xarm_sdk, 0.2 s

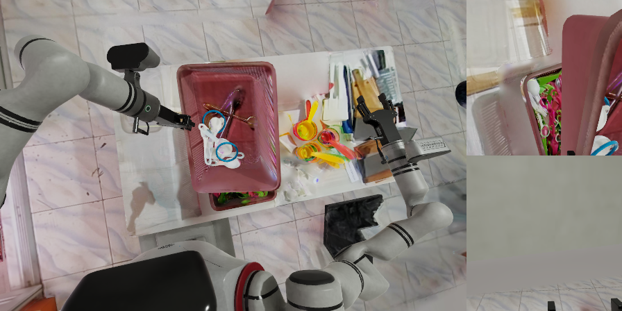R 344 -618 298, 96 -2 -29, -2 -100 1, 63. L 353 -93 255, -17 -49 -85, -27 -81 52, 7. Camera 232 -88 866, 4 -18 -98, -18 -97 17
right.set_servo_cartesian([343.9, -618.2, 297.6, 177.6, -73.4, 1.3])
right.set_gripper_position(850)
left.set_servo_cartesian([352.8, -92.8, 254.7, 148.7, 0.1, -18.3])
left.set_gripper_position(94)

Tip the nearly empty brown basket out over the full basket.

right.set_servo_cartesian([344.0, -618.2, 297.5, 177.6, -73.4, 1.3])
left.set_servo_cartesian([358.2, -118.8, 255.3, 147.3, -3.0, -18.3])
left.set_gripper_position(0)
